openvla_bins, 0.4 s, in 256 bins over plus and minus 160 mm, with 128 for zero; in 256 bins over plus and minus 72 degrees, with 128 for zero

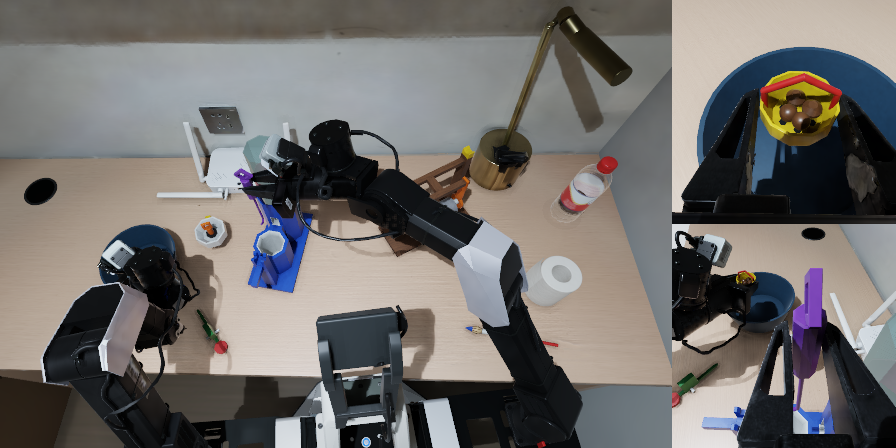R -141 -66 658, -95 -1 32, 16 -88 44, 15. L -433 72 828, -75 -34 57, 59 -73 35, 39. Camera 851, -5 -46 -88

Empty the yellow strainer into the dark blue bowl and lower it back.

128 128 128 128 128 128 0 129 128 127 118 123 136 72
